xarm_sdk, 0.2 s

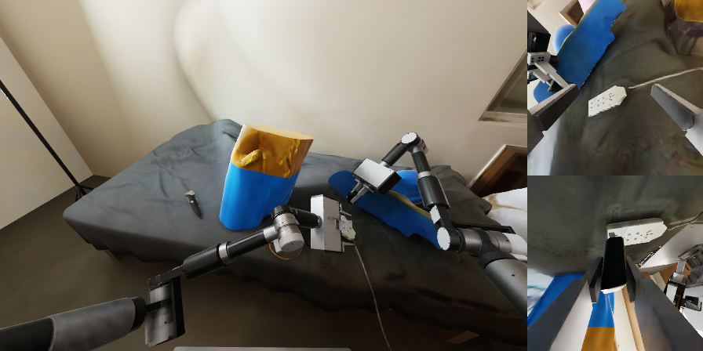R 670 -351 99, -26 60 -76, -97 -15 21, 19. L 513 -277 106, 27 -80 -54, -83 9 -55, 82. Base. Camera 139 1 588, 81 0 -58, 1 -100 1
right.set_servo_cartesian([669.8, -350.7, 98.6, 164.4, 38.2, -91.2])
right.set_gripper_position(192)
left.set_servo_cartesian([513.4, -277.2, 106.5, -134.2, -39.8, -129.4])
left.set_gripper_position(845)
base.move(0.0, 0.0, 0.0)

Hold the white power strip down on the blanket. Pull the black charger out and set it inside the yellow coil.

right.set_servo_cartesian([669.8, -350.6, 98.5, 164.4, 38.2, -91.2])
right.set_gripper_position(0)
left.set_servo_cartesian([519.3, -264.3, 103.1, -133.4, -34.5, -130.2])
left.set_gripper_position(850)
base.move(0.1, 0.1, 0.0)
